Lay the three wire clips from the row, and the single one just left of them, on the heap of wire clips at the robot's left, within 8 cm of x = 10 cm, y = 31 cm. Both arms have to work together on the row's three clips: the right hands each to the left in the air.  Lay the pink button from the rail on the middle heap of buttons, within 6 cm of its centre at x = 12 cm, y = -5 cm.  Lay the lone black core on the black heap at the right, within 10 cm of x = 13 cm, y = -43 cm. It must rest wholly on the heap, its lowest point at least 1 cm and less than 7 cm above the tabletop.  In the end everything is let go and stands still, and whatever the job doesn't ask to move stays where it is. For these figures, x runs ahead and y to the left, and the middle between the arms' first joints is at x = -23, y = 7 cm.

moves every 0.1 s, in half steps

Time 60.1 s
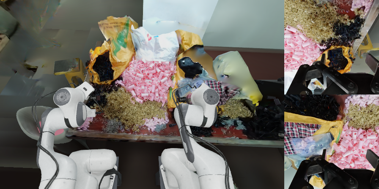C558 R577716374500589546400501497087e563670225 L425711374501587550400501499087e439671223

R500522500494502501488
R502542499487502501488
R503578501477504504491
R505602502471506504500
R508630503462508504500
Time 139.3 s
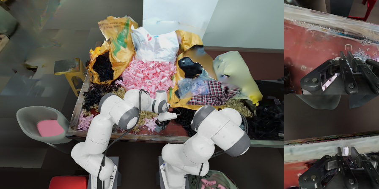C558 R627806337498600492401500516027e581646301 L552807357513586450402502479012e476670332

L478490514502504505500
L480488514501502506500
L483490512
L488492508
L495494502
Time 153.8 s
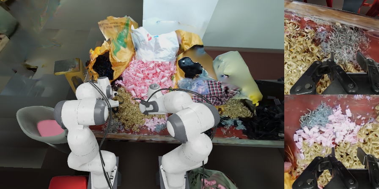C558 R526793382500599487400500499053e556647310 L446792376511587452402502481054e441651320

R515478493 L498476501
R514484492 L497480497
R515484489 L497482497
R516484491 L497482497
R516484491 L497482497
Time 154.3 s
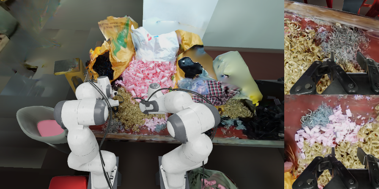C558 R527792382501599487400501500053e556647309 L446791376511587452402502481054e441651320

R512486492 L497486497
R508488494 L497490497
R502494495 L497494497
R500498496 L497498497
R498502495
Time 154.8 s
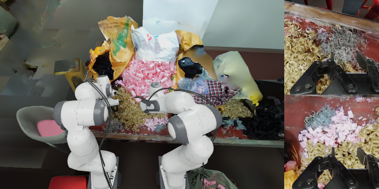C558 R529790382501599486400501499053e557646307 L446789376511586451402501480054e440651319

R498504495
R498504495
R497502497
hold
hold
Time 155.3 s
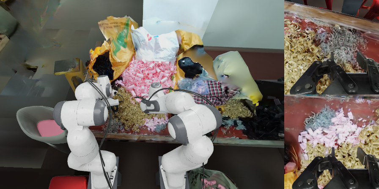C558 R529790381501599485400500499053e557646307 L446789376510586451402500480054e441651319

hold
hold
hold
hold
hold
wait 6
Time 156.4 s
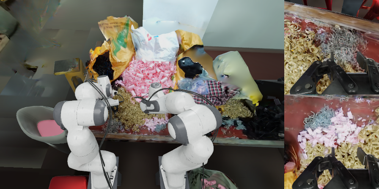C558 R528790382500599486400500499053e557646307 L446789376510586451402500480054e441651319

hold
hold
hold
hold
hold
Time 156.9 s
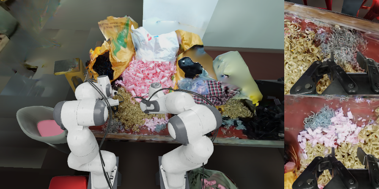C558 R528790382500599486400500499053e557646307 L446789376510586451402500480054e441651319

done
